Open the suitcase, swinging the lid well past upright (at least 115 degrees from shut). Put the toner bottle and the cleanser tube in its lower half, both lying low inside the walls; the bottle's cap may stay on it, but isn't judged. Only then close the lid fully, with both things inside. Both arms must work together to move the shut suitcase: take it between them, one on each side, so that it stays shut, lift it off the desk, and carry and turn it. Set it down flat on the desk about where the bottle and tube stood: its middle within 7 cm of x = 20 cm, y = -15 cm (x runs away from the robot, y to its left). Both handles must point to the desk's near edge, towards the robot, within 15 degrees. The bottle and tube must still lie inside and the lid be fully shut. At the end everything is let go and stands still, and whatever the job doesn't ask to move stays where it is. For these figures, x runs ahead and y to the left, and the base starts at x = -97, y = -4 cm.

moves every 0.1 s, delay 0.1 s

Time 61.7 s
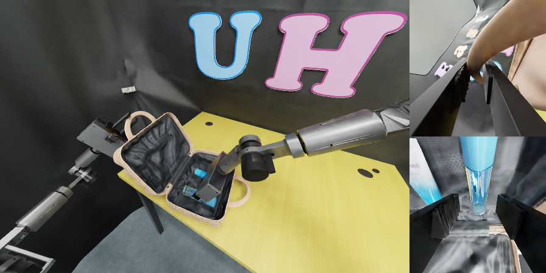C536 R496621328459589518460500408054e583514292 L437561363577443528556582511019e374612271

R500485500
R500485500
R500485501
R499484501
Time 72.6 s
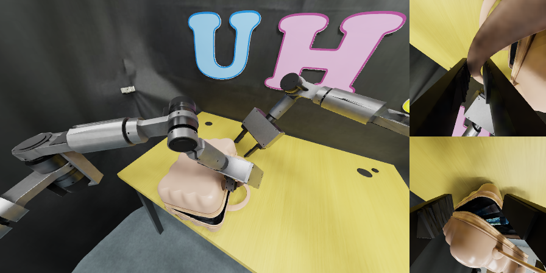C536 R542604367452588502543526413072e605533300 L536595321556576533428526564018e423547302

L504513498503501506500
L504513498502501506500
L504513498502501505500
L503513499503501505500
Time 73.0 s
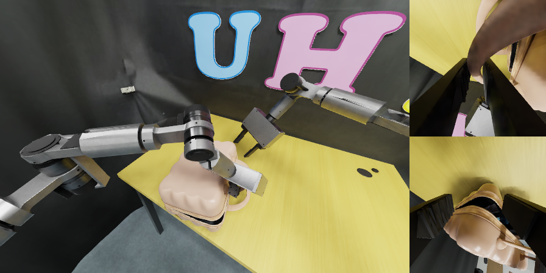C536 R542604367452588502543526413072e605533300 L538600321550579536426518564018e429547299

L502514499503501506500
L502514499503501506500
L502514499502501506500
L502514499502501506500
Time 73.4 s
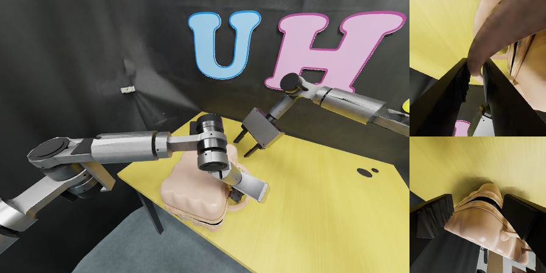C536 R542604367452588502543526413072e605533300 L539606320544581538425510565018e435547297

L502513499503501505500
L502511499502501505500
L501510500502501504500
L501508500502501503500
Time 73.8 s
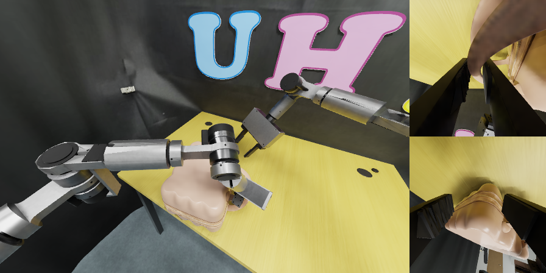C536 R542604367452588502543526413072e605533300 L540611320538583540424503565018e440548295

L500507500501501503500
L500504500501501502529
L500501500501500501529
L500500500501500501508
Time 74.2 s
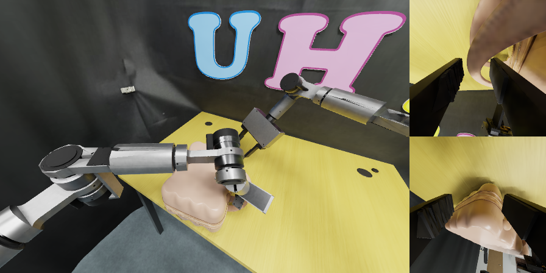C536 R542604367452588502543526413072e605533300 L540613320536584541425500566043e442548293

hold
hold
hold
L497495498
L495490495
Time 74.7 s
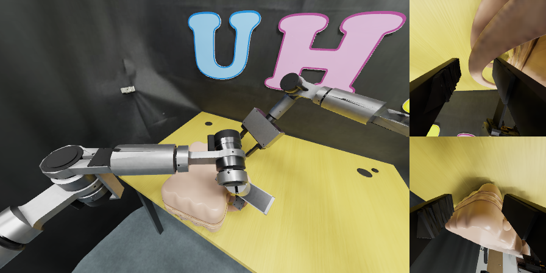C536 R542604367452588502543526413072e605533300 L540613320536584542425499566047e442548293

L495487495
L495487495
L495487494
L497492497
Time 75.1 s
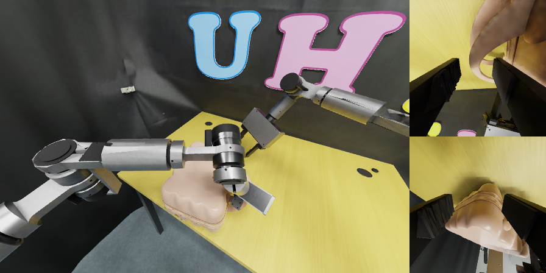C536 R542604367452588502543526413072e605533300 L538609318535584542425499566047e440545294

L497492497
L496490495
L496488495
L496489495
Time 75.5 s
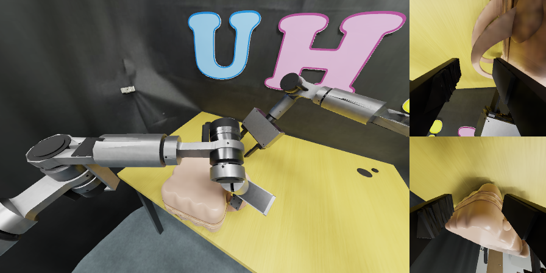C536 R542604367452588502543526413072e605533300 L536605316535584542425499566047e439543295

L496490496
L497491496
L497492497500500500525
L497493497500500500525
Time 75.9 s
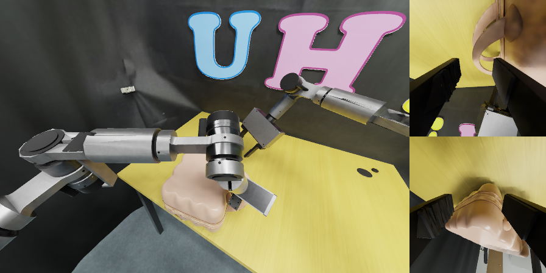C536 R542604367452588502543526413072e605533300 L535601314535584542425499566056e438540295

L497494497500500500506
L498494498
L498494498
L498495498
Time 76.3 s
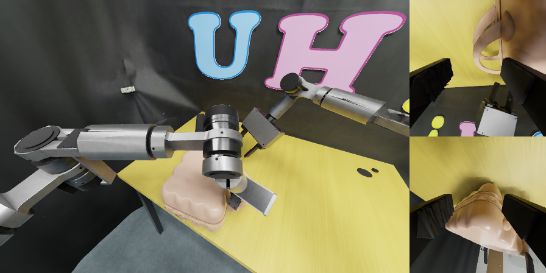C536 R542604367452588502543526413072e605533300 L534599313535584542425499566072e437539295

L498496498
L498496498
L498496499
L499497499
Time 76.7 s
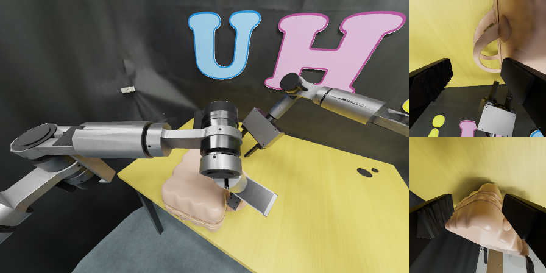C536 R542604367452588502543526413072e605533300 L533597312535584542425499566072e437538295

L499497499
L499497499
L499498499
L499498499
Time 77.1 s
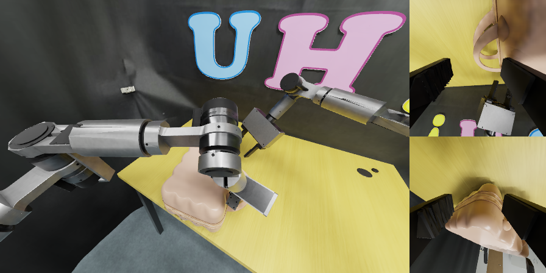C536 R542604367452588502543526413072e605533300 L532596311535584542425499566072e437537295

L499497499
L499497499
L499498499
L499498499
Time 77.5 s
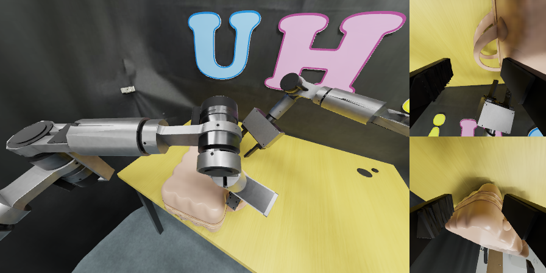C536 R542604367452588502543526413072e605533300 L532595311535584542425499566072e436537295

L499498499
L499498499
L499497500
L499497500
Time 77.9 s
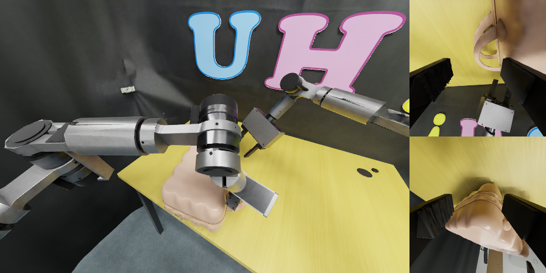C536 R542604367452588502543526413072e605533300 L532594310535584542425499566072e436536295

hold
hold
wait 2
L495500501e495501502
L482502502498502501500e483504508
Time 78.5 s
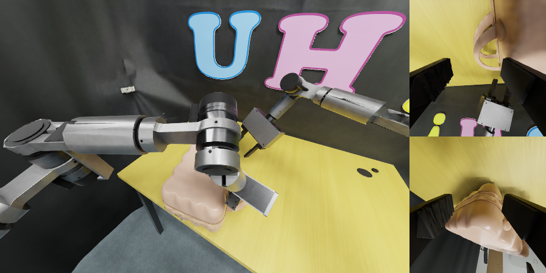C536 R542604367452588502543526413072e605533300 L531594310535584542425499566072e435536296

L465503505495504503500e468508515
L450504506493505504500e454513518
L438504506493506503500e441516518
L428503504494508503500e432519514
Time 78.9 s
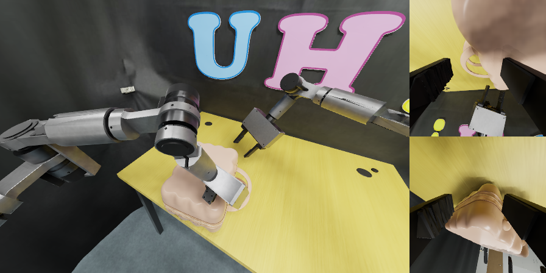C536 R542604367452588502543526413072e605533300 L515595312534588533429501571072e420540301

L422502501495508503500e427521508
L421502497496508503500e426521500
L423502494497508502500e428520493
L429503491499507502500e435518487
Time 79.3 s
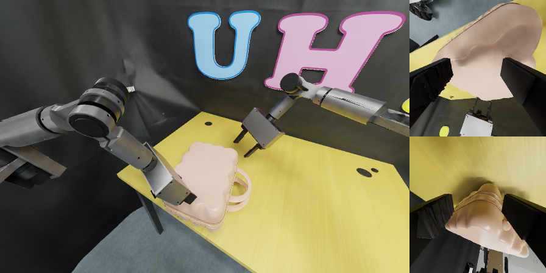C536 R542604367452588502543526413072e605533300 L483596312533592523440502580072e392548304

L439503490500506503500e446514485
L454502491501505502500e460510486
L473501494e476506490
L490501497e491502496
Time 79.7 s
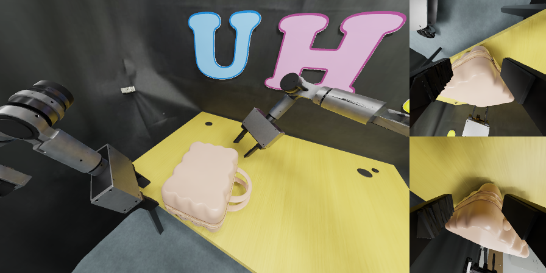C536 R541604367452588502543526413072e605533300 L460597309532593520446500584072e371554300

L498500499
hold
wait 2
R499506500 L501506501
R499512499 L501512502
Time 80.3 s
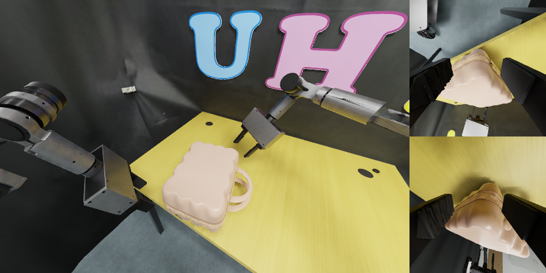C536 R541605367452588502543526413072e605533300 L458598308532593520447500584072e369555299

R500514498500499500500 L500514502
R500514498 L500514501
R499514499 L501514501500501501500
R499514499500499500500 L501514502
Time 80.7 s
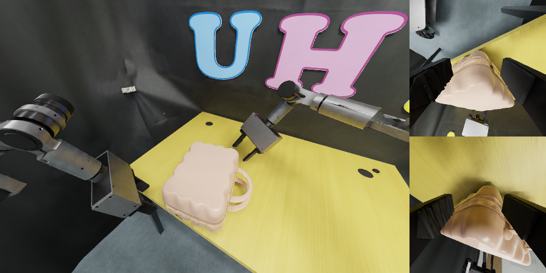C536 R541610367452588502543526414072e606535301 L459603309532593520447500585072e368557298

R499514498 L501514502
R500510499 L500510501
R500509499 L500510501e500511498
R499512499 L501512501e500513498
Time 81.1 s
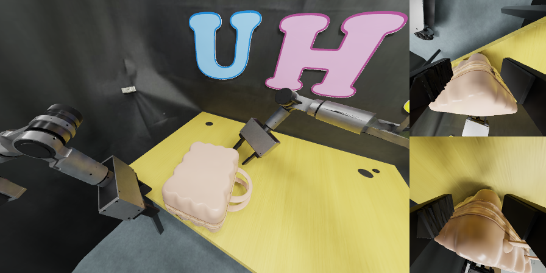C536 R541615366452588502544526414072e606538301 L459609310532593520447500585072e368560298

R498514499 L501514499
R498514498 L500514500
R499514498 L501514501
R499513499 L501514501
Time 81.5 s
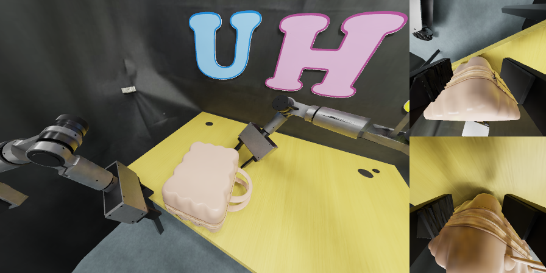C536 R540621366452588502544526414072e606540301 L460614310532593520447500585072e368564297

R499510499 L500511500
R497508498 L500511500
R495508497 L500513500
R496506497 L499510500
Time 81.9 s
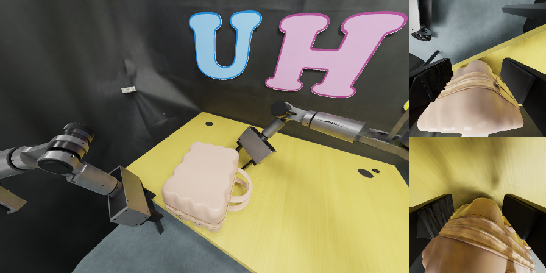C536 R539625365452588502544526414072e606543301 L460619310532593520447500585072e368566297

R498502498 L502509501e502510498
L504509503e504511499
L505510502
L504509502
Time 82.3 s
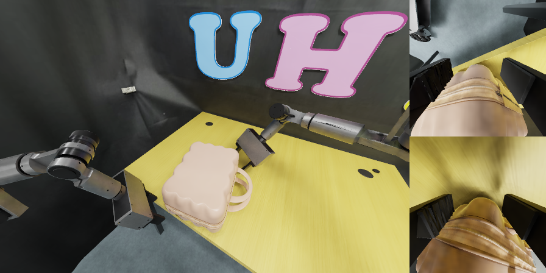C536 R538626364452588501544526414072e606543302 L461624310532593520448500585072e368569296

L503508502
L502505501
R497500499 L503502502
R495500498 L505500503
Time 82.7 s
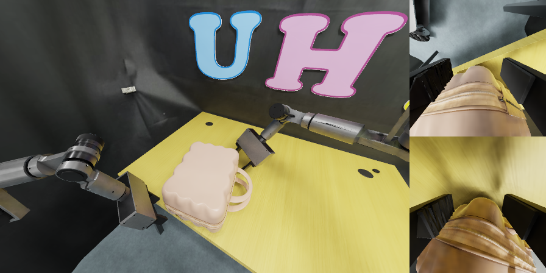C536 R538626364452588502544526414072e606543302 L462626311532593520448500585072e369571296

R495499497 L505500503
R496499497 L505500503
R497499498 L503500502
R497500498 L503499502
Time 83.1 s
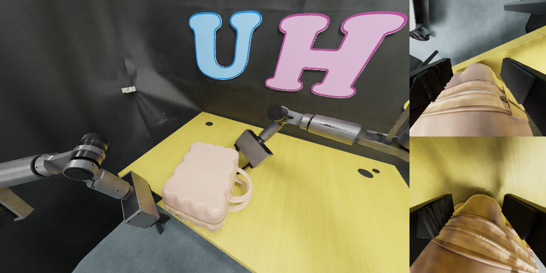C536 R536627363452588501544525414072e606543302 L464627312532593520447500585072e371571297

R497500498 L503499503
R497499498 L504499503e504505500
R497499498 L503500502e504506500
R497499499 L503500501
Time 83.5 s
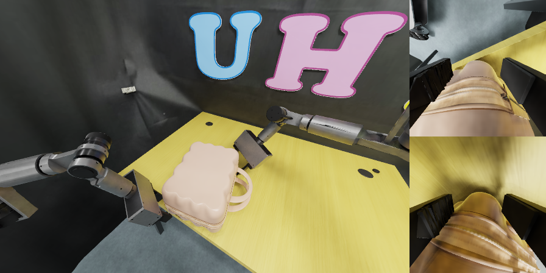C536 R535627362452588501544525414072e606543302 L466626313532593520448500585072e373571297

R497499499 L503500501
R497499498 L503499501
hold
R499500499 L501499501
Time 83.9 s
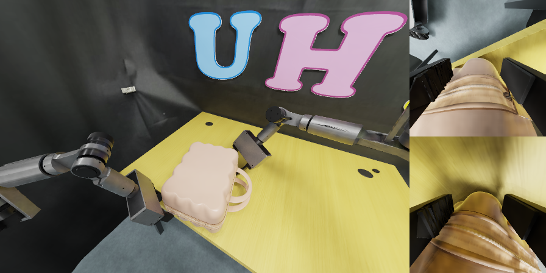C536 R535627362452588502544525414072e605542301 L467627314532593520448500585072e374572298

R498500499 L501500502
R498499499 L502500502
R497499499 L502499501
R497499499 L502499501
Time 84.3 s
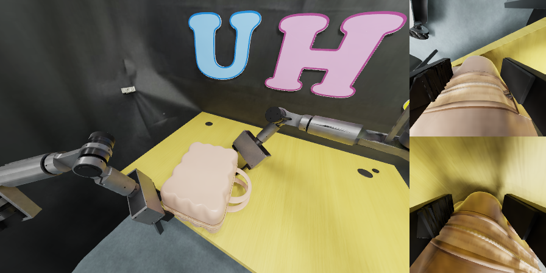C536 R534627362452588502544526414072e606542301 L467627314532593520448500585072e374572298

R498499498 L502500502
R498499498 L502500502
R497499498 L502499502
R497499498 L502499502
